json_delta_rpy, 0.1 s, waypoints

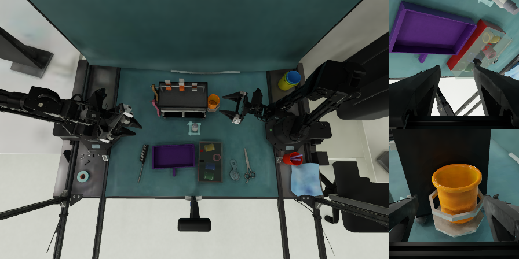R 116 -139 99, 25 96 -12, 96 -26 -5, 66. L -38 222 221, -9 -58 -81, 53 -72 45, 34. Camera -154 5 783, 21 -1 -98, 1 -100 1

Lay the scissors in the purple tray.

{"right": {"position": {"x": -7.4, "y": -8.0, "z": 0.9}, "rotation": {"roll": -1.8, "pitch": 6.2, "yaw": -0.2}, "grip": 1.00}, "left": {"position": {"x": -0.6, "y": -0.2, "z": -0.3}, "rotation": {"roll": 0.5, "pitch": 0.1, "yaw": -0.1}, "grip": 0.52}}
